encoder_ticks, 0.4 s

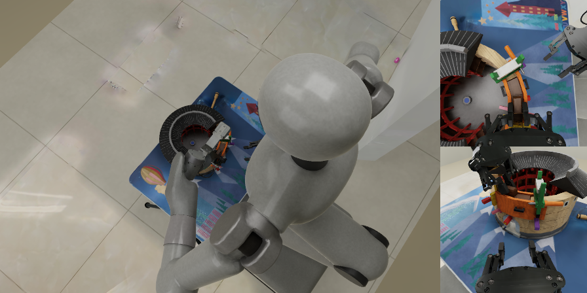R joints 11 43 -108 -78 24 -46 -45, 179 -90 89, 71 62 -34, 66 -75 0, 40. L joints -21 35 66 -101 -1 40 -40, 264 -1 137, 2 -51 -86, -100 -6 2, 15. Camera 14 285 1431, 19 -23 -95, -78 -63 0
2170,2535,817,1165,2318,1523,1535,40,1805,2444,2795,896,2033,2503,1595,15

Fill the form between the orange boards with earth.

2170,2535,817,1165,2318,1523,1535,40,1805,2444,2795,894,2033,2503,1596,26
